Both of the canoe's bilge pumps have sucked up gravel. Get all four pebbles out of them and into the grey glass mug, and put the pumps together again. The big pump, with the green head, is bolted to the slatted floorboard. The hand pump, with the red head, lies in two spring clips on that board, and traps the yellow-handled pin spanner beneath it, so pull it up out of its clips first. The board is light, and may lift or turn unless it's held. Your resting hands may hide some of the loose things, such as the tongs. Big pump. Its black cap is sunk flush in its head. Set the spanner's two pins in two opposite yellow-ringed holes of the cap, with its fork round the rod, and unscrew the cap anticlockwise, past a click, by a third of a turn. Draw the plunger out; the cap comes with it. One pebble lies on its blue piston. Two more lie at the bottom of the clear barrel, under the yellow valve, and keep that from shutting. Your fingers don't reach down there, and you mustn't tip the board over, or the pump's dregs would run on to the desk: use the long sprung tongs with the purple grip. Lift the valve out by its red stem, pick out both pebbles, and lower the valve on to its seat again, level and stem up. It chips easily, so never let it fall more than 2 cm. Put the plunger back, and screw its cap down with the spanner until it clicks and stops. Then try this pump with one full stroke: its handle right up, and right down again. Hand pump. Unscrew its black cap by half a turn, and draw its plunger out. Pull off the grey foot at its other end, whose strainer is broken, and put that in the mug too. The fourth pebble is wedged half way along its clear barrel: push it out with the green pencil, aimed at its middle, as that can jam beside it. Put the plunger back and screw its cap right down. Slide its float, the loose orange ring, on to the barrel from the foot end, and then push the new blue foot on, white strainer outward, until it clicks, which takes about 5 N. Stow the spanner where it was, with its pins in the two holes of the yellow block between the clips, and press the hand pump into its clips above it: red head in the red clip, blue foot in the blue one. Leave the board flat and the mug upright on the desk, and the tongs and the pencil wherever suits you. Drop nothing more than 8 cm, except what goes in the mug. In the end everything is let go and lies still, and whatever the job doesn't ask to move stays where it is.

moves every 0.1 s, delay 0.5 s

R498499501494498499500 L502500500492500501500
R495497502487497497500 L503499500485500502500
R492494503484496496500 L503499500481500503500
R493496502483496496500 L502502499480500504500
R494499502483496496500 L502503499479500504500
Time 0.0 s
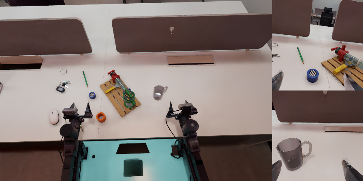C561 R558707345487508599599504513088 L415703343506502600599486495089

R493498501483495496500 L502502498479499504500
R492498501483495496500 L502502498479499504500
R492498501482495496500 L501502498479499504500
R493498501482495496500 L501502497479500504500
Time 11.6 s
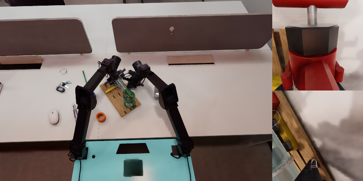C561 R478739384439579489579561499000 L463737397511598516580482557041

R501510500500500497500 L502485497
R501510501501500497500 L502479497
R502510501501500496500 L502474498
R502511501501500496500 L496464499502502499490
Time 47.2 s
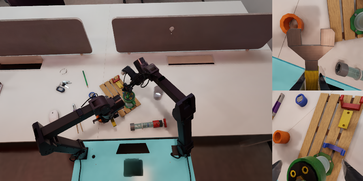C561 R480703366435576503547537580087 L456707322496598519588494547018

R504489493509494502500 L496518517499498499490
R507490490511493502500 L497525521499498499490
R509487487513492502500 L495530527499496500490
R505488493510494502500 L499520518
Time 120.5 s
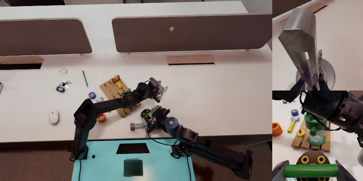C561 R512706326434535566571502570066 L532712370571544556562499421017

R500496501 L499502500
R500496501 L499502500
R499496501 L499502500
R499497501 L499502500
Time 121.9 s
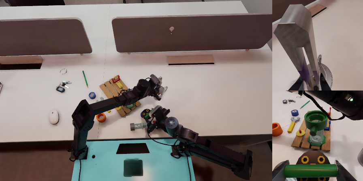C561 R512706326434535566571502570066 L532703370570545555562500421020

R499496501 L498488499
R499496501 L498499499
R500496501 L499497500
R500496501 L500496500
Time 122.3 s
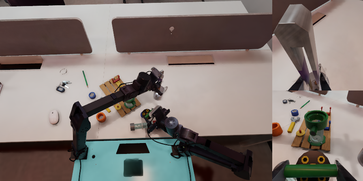C561 R512706326434535566571502570066 L533687370570545555562500421020

R499496501 L499496500
R500497502 L500496500
R500496502 L500496500
R499496501 L500496500
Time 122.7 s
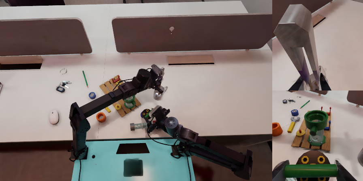C561 R512706326434535566571502570066 L532683370570545555562500421020

R499496501 L500496500
R499496501 L500496500
R499496501 L500496500
R499496501 L500496500
R500496501 L494490487500502499500
R500496502 L489484474501504499500
R500496502 L487480467501505498500
R499496501 L487481467501505498500
R499496501 L486485468500505499500
R499496501 L486485468500505500500
R499496501 L482487468500504500500
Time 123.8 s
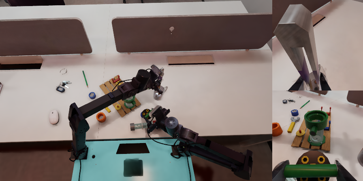C561 R512706326434535566571502570066 L530681366571545554560500420020

R499496501 L478490469500504500500
R499496501 L477493472500503500500
R499496501 L473496476
R500496501 L470501479
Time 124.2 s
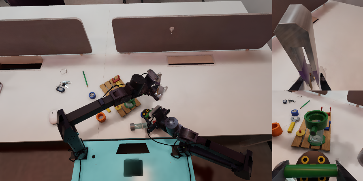C561 R512706326434535566571502570066 L526673353575543550556500417020

R500496502 L468503482
R500496502 L467506487500498499500
R499496501 L465510492500497499500
R499496501 L466510495501497499500
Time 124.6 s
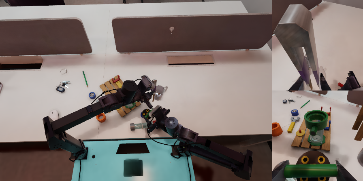C561 R512706326434535566571502570066 L518670343577543547552500415020

R499496501 L467511501501495499500
R499496501 L468514504501494499500
R499496501 L468516506501493500500
R499496501 L471517511501492500500
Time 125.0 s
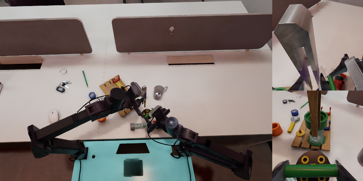C561 R512706326434535566571502570066 L506672335577543547553500415020

R499496501 L472518516501491499500
R500496501 L474520517501491499500
R500496502 L475520518501491499500
R500496502 L477520519501490499500
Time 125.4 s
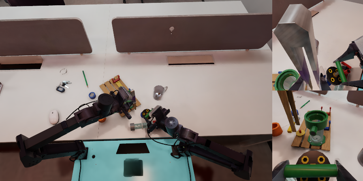C561 R512706326434535566571502570066 L492677334574542553558500419020

R499496501 L478520520501490499500
R499496501 L479519519501491499500
R499496501 L482516517502492499500
R499496501 L486513513502494499500
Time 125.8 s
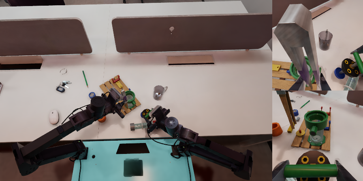C561 R512706326434535566571502570066 L481685339567543561568500426020

R499496501 L489509511501496499500
R499496501 L492506509501497499500
R499496501 L496507505
R499496501 L500509502
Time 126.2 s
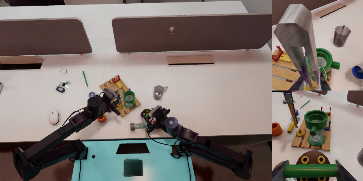C561 R512706326434535566571502570066 L471693346558543570577500436020

R500496501 L501509501
R500496501 L501508502501500500500
R500497501 L500507502
R500497501 L500507502
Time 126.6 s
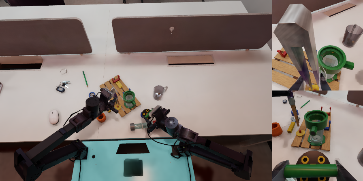C561 R512706326434535566571502570066 L466698350553542574581500442020

R500497501 L500506502
R500497501 L500504501
R500497501
R500497501
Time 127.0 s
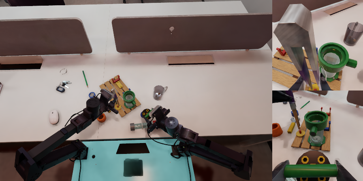C561 R512706326434535566571502570066 L466700350553542574581500442020

R500497501
R500498501
hold
hold
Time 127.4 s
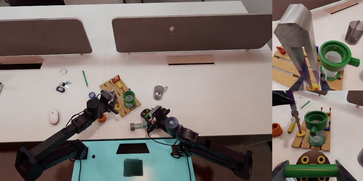C561 R512706326434535566571502570066 L465702350552542574582501442020

hold
L501506500499500501500
L501511500498500502500
L500513500
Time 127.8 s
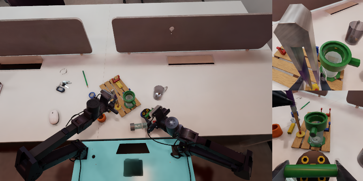C561 R512705326434534567571502570066 L465702350553541574581501442020

L500511500
L500510500
L500510501
L500506501
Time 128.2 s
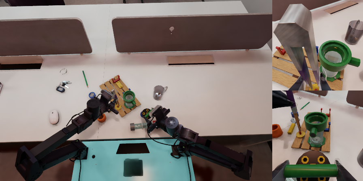C561 R512705327434534567571502570066 L466704350553542574581501442020

hold
L500500500500500500480
L500500500500500500480
L500501500500500501485
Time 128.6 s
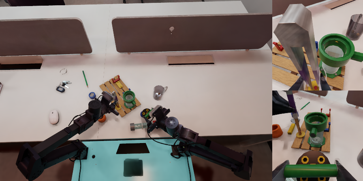C561 R512705327434534567571502570066 L466709350552544573581501442020

L500501500500500501485
L500501500500500500485
L500488499
L500475500499500501490
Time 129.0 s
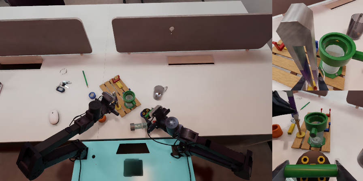C561 R512705327434534567571502570066 L466709350552543574581501442015

L504458502496500503490
L507451503493501505490
L510450503491502507490
L510452503489502509490
L515455505487502510490
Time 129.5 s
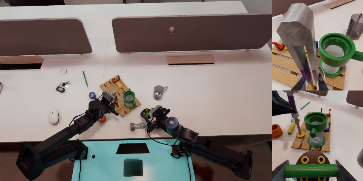C561 R512705327434534567571502570066 L466705351552543574581502441015

L519457507486502511490
L524478510488503510490
L526497511490503509490
L526507511491503508490
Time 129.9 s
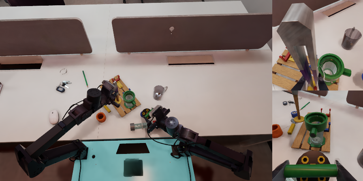C561 R512705327434534567571502570066 L470685354552549570579502439015

L518504507494502505490
L512506504496501503490
L510509503497500503490
L511511504497500503490
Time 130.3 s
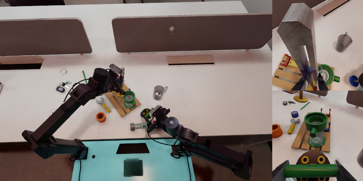C561 R512705327434534567571502570066 L479670359550563560577501436015

L508509503497500503490
L505505502
L504504501
L504504502499500501490
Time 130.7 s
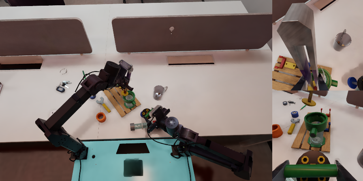C561 R512705327434534567571502570066 L488674363547570554574501433015

L504504503499500501490
L504503502499500501490
L504502502
L502501500
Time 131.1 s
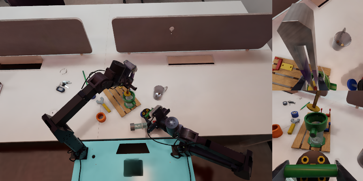C561 R512705327434534567571502570066 L490677365546572551574501433015

hold
L500498499
L500498499
L500498499
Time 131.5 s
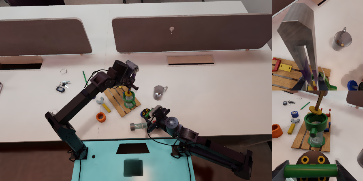C561 R512705327434534567572502570066 L492679366546573550574501432015

L499499499
L499499498
L499499498
L499499498
L499499498
L499499498
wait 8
L501506500499499500490
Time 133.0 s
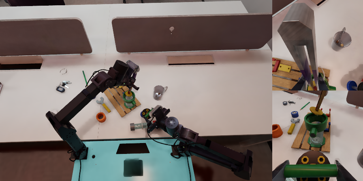C561 R512705327434534567571502570066 L493679366546573550574500432015

L502512500
L502516501
L502516502
L502514503
L502513503
L502507503
L502503502
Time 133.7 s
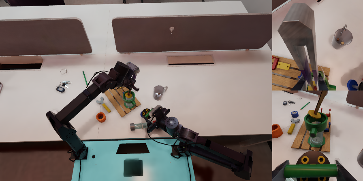C561 R512705327434534567571502570066 L492683365544575549574500433015

L501503502502499498490
L500505502502499498490
L500506502
L501502502
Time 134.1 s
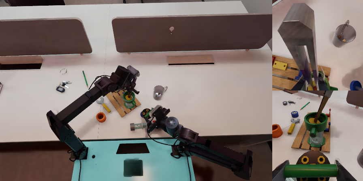C561 R512705327434534567571502570066 L493689365544575549574500433015

L501501502502500498490
L501503501502500498490
L502503502
L502504501
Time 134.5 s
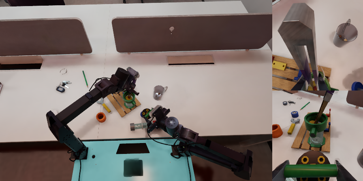C561 R512705327434534567571502570066 L492692365544574550575500433015

L501505501501501498490
L501503501
hold
L502499500
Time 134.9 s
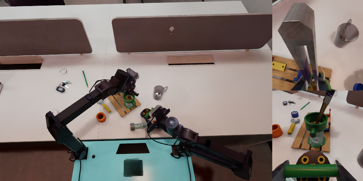C561 R512705327434534567571502570066 L492693365545573551575500434015

L502499500
L502498501
L502498501
L502498501
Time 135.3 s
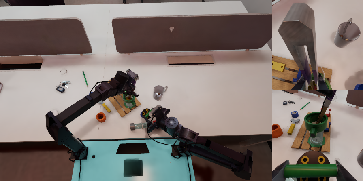C561 R512705327434534567571502570066 L492695365545573552575500434015

L502498501
L502499501
L502499500
L502499500
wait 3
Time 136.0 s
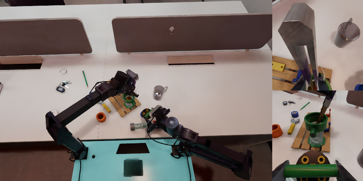C561 R512705327434534567571502570066 L492695365546572552575500434015

L496501494506500494490
L490503488513500488490
L486503486516499484490
L486504486516499484490
L490509489513499488490
L493513493510500491490
L497517497506500495490
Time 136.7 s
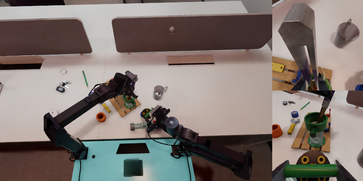C561 R512705327434534567571502570066 L490696362551565557575500434015

L500518500503500497490
L503515502
L504514503
L503507502501500499508
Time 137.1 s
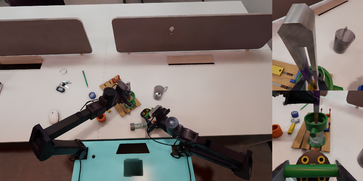C561 R512705327434534567571502570066 L486699358558547566575499434015

L502502501
hold
L501502500
L501502500
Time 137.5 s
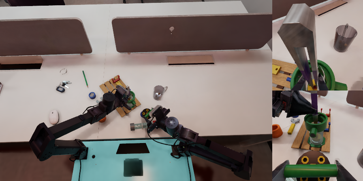C561 R512705327434534567571502570066 L486706357560543568575500434015

L500502500499500500514
L500502500
L500502500499500501494
L500502500500500501488
